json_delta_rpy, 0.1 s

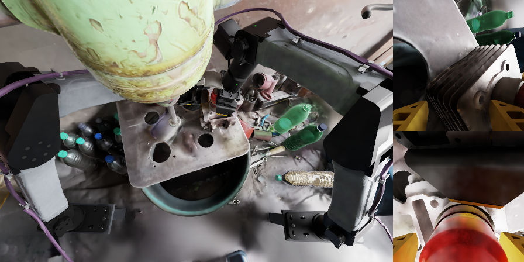R 359 -64 104, -4 27 -96, 100 -3 -5, 66. L 389 -1 66, 17 -68 -71, -28 -73 63, 51. Camera 47 -7 590, 39 3 -92, 3 -100 -2

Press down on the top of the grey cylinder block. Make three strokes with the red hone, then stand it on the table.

{"right": {"position": {"x": 0.2, "y": -0.1, "z": -1.2}, "rotation": {"roll": 0.3, "pitch": 0.1, "yaw": 0.1}}, "left": {"position": {"x": -0.3, "y": 0.1, "z": -2.1}, "grip": 0.53}}
